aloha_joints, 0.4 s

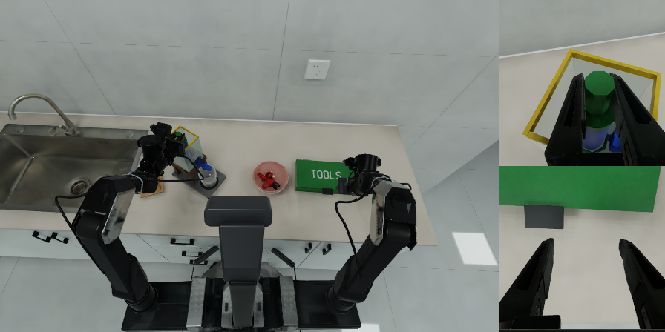R joints -12 95 -58 19 4 -8, 342 -387 111, 39 -2 -92, -3 -100 1, 50. L joints -13 97 -54 -36 -2 1, 476 231 257, 93 -23 -29, -24 -97 2, 20. Camera -95 -14 981, 52 -1 -85, 0 -100 1
[-0.222, 1.700, -0.949, -0.623, -0.031, 0.020, 0.19, -0.202, 1.664, -1.004, 0.333, 0.073, -0.139, 0.47]

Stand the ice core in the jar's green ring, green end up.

[-0.224, 1.700, -0.948, -0.625, -0.029, 0.026, 0.41, -0.202, 1.664, -1.004, 0.333, 0.073, -0.139, 0.47]
